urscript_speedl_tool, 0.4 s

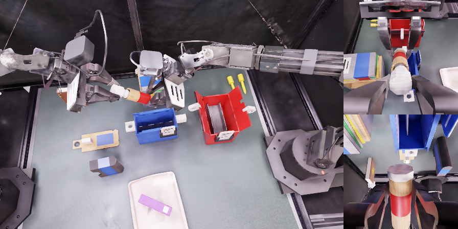R -66 534 309, -71 70 -10, 14 -1 -99, 29. L -143 472 297, 75 66 9, 13 -1 -99, 28. Camera 732, 0 90 44, 100 0 0

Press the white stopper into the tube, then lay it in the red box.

speedl(in_tool([0.000, -0.002, -0.002, 0.00, 0.00, 0.00]), a=5) # right
rq_move(170) # right
speedl(in_tool([-0.001, -0.003, 0.030, 0.00, 0.01, 0.00]), a=5) # left
rq_move(177) # left
